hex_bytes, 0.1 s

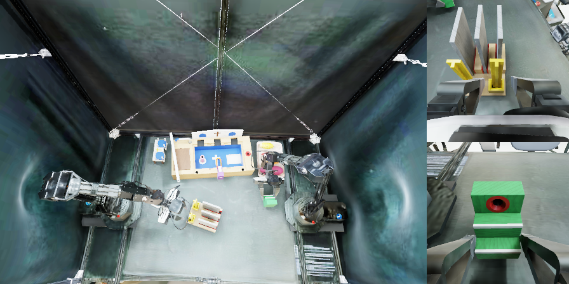R 316 1204 254, 2 49 -87, -100 1 -2, 50. L -104 1103 162, 67 71 -23, -32 -1 -95, 38. Camera 1249, 2 90 43, 100 -3 0

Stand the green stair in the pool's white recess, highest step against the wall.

90B80375E7FA7FA80CE4A8008008008008008006A2
